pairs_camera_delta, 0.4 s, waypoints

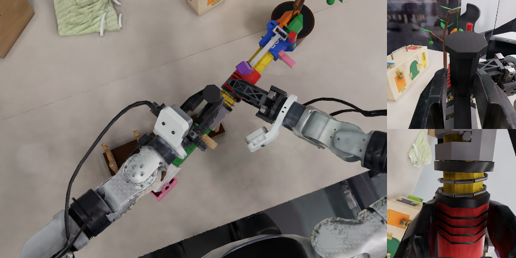R 77 -80 788, -84 -47 27, -26 -8 -96, 41. L 33 -51 717, 68 -71 17, 73 65 -21, 22. Camera 940, 0 -30 -96

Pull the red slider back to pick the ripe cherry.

R: position x=-7 y=+8 z=+1 rotation rx=+0.5 ry=-0.8 rz=-1.6 grip=-5 | L: position x=+1 y=+2 z=+6 rotation rx=-0.9 ry=-0.4 rz=+0.1 grip=-22
